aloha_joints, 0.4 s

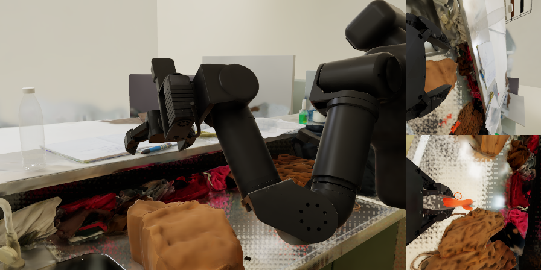R joints -70 -55 105 -138 -113 8 -72, 320 -93 81, 43 11 -89, 24 -97 0, 31. L joints 4 34 47 -141 -18 81 -91, 375 452 312, 77 -29 -58, -35 -94 0, 103. Camera -363 936 520, 75 -64 -19, -65 -76 1
[0.073, 0.589, 0.829, -2.461, -0.321, 1.405, -1.590, 1.00, -1.220, -0.964, 1.828, -2.417, -1.965, 0.138, -1.252, 0.31]

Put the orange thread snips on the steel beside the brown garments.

[0.073, 0.589, 0.829, -2.461, -0.321, 1.405, -1.590, 1.00, -1.170, -0.934, 1.861, -2.350, -1.893, 0.115, -1.210, 0.00]
